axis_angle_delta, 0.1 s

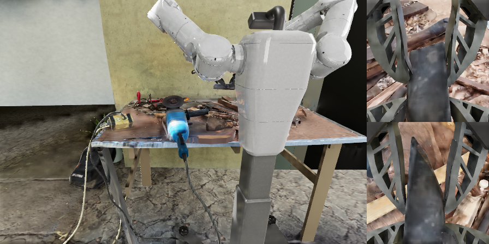R 394 1 227, 18 59 -79, 98 -19 8, 32. L 400 34 223, -8 -70 -71, -98 19 -9, 33. Camera -701 355 402, 94 -7 -33, -8 -100 0

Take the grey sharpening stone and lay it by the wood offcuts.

right position: 0.0 0.0 0.0; rotation: -0.80 0.54 0.26 0.1; gripper: 5.0
left position: 0.0 0.0 0.0; rotation: -0.22 -0.93 0.28 0.1; gripper: 0.0
